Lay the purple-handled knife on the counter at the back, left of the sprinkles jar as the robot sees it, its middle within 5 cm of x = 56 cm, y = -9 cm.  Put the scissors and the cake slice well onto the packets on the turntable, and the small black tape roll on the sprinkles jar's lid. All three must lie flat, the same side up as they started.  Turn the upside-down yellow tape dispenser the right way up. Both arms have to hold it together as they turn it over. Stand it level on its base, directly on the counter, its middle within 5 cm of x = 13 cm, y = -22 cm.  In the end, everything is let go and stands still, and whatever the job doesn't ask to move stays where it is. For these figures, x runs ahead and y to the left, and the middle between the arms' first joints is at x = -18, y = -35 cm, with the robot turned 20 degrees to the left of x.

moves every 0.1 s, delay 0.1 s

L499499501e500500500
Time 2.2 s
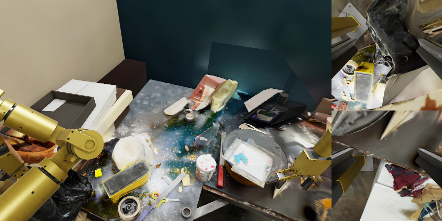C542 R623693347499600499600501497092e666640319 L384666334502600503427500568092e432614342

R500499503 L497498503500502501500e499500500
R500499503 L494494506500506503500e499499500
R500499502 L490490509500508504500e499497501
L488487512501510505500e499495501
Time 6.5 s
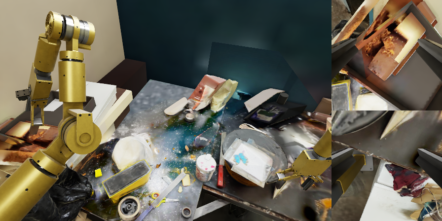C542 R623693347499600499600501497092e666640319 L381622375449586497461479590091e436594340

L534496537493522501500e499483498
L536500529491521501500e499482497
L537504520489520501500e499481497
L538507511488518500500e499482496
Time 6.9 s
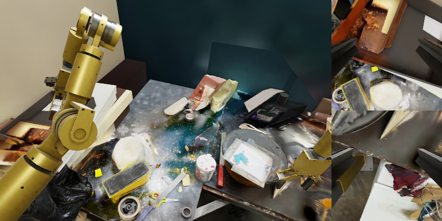C542 R623693347499600499600501497092e666640319 L397622388448585503492492599091e435587338

L534509501487516500500e498482496
L531512493487515500500e498485496
L527513487487513500500e499487496
L520511483487510501500e497485496
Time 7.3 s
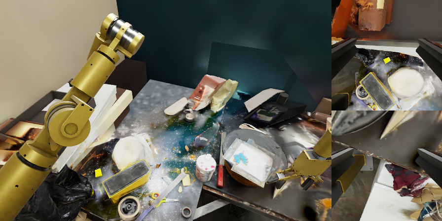C542 R623693347499600499600501497092e666640319 L412628386449586497516512598091e435581337

L514508480488507502500e496485497
L511508480489506502500e498489498
L508506483491505501500e498493499
L505504487494503501500e497495500
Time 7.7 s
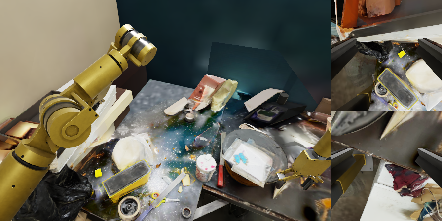C542 R623693347499600499600501497092e666640319 L417632377446583489524528593091e435576335

L502502492497501501500e497497501
L501500496e499500501
hold
hold
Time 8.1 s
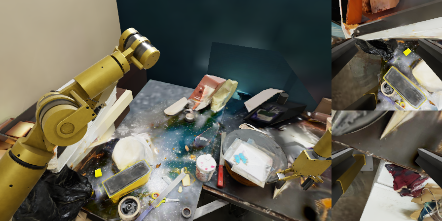C542 R623693347499600499600501497092e666640319 L418633375445583487525531592091e434574334

Le500505503
Le500506503
Le499506504
Le498506504
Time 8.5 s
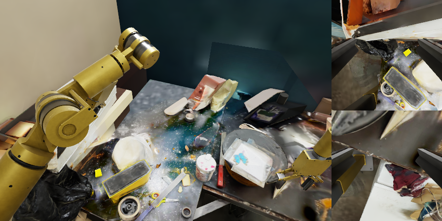C542 R623693347499600499600501497092e666640319 L417632375445582487525531592091e435573334

Le499506504
Le499507504
L501502501e501502500
L505506503499502498500e499499500
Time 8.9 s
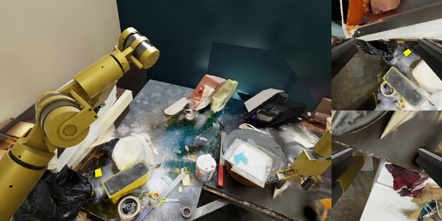C542 R623693347499600499600501497092e666640319 L417633376445583488525530592091e435573334

L510513504498504496500e497494499
L515519504498505495500e497487496
L519525501498506493500e496481492
L522528497497505491500e495475490
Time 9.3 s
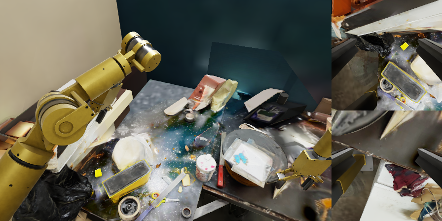C542 R623693347499600499600501497092e666640319 L426643377452587489536531588091e434572334

L522527491496503491500e495484494
L529535484495502488500e493484494
L531537475495499487500e492479492
L532534468494495486500e492479491
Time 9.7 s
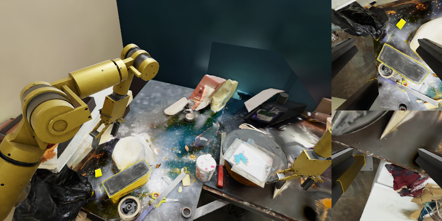C542 R623693347499600499600501497092e666640319 L438657370468593484543530585091e431563330

L534532462493492485500e492481491
L533529460494488485500e491479489
L533525459494484485500e490478488
L531520461495480487500e490480488
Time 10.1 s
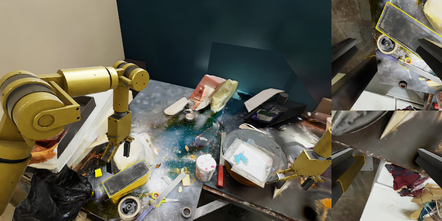C542 R623693347499600499600501497092e666640319 L454671352495595471535529589091e427555326

L528516467496478488500e490480487
L524512474497476489500e491481487
L518509482498475491500e491483487
L512507489499475494500e492485488
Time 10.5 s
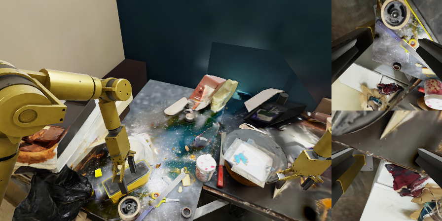C542 R623693347499600499600501497092e666640319 L466677341523592469507530595091e423547321

L506506495499475496500e492486489
L500505499500478497500e493488490
L496505502500480498500e494490491
L495504503500483499500e495492493
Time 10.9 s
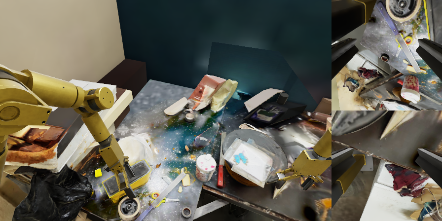C542 R623693347499600499600501497092e666640319 L467680340537591480476531592091e421542317

L494503504501488500500e496494494
L496501501501494500500e498496496
Le499499499
hold
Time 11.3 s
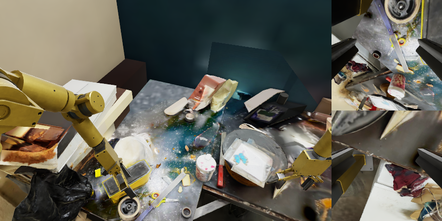C542 R623693347499600499600501497092e666640319 L466681341539591485465530589091e419540315

hold
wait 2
L502501501e499501502
L509502504501499498500e499502503
L519504506503499496500e501504505
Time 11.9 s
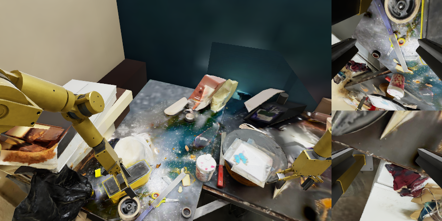C542 R623693347499600499600501497092e666640319 L467681342540590486465529589091e419541316

L527507508504498495500e502506506
L533508509504498494500e503508509
L537510510505497494500e503509510
L540510512506495493500e503510511
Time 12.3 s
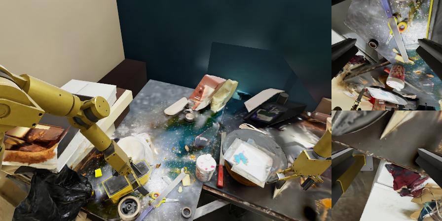C542 R623693347499600499600501497092e666640319 L482684348549587495463525589091e420543319

L540510510506495493500e504511511
L537511509506493495500e505513512
L532512508506492496500e505513512
L528513505505492497500e505515512
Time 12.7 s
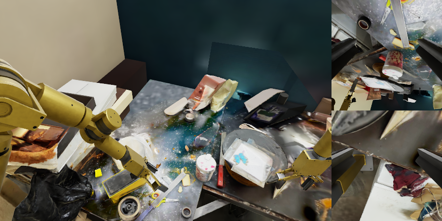C542 R623693347499600499600501497092e666640319 L498688353556582510456519588091e422548324

L520515503504490500500e505516513
L513516499503490502500e506516512
L505517495502491503500e505516512
L497519491502491505500e505517511
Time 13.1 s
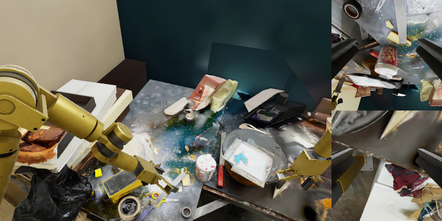C542 R623693347499600499600501497092e666640319 L503694355552582525442513580091e425555329

L491519487502492507500e506517510
L485518482500493508500e506516509
L480517480499494510500e505515508
L476515479499494510500e505514507
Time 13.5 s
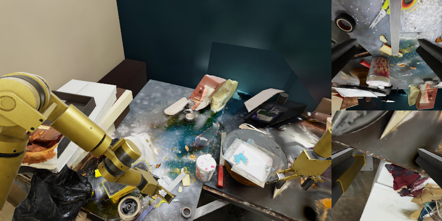C542 R623693347499600499600501497092e666640319 L496702350537587532432502573091e427561332

L476512477499496510500e505513506
L475509479499497510500e504512505
L478507481498498508500e503510504
L482505483498499507500e502508503
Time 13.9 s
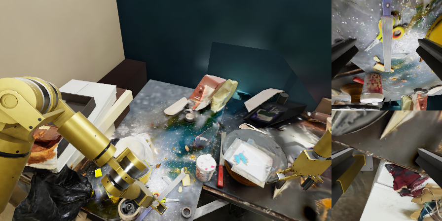C542 R623693347499600499600501497092e666640319 L486705343524591533428493569091e429565334

L486503488499499505500e503507503
L493502492500500503500e502504502
L497501496e502502500
L500501498
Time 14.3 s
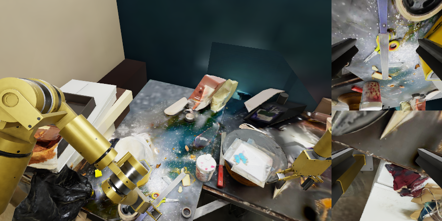C542 R623693347499600499600501497092e666640319 L481706339517593533428489568091e429568335

hold
hold
hold
L500502497499500500460
L499503496500500500460
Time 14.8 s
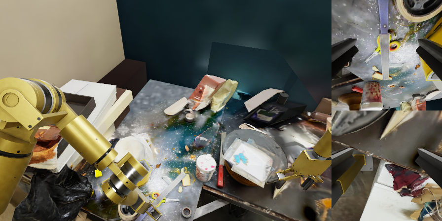C542 R623693347499600499600501497092e666640319 L481707338517593533428489569081e430568335

L499504496500500500460
L499506495500500500475
L500507497500500500492
L500508498
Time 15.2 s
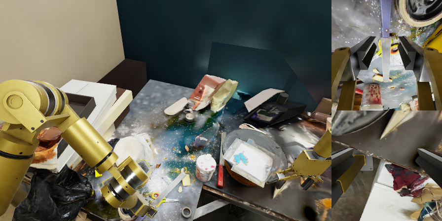C542 R623693347499600499600501497092e666640319 L481709337517593533428489568036e431570336

L500510499e500514506
L499512499e499516508
L500512498
L500511499
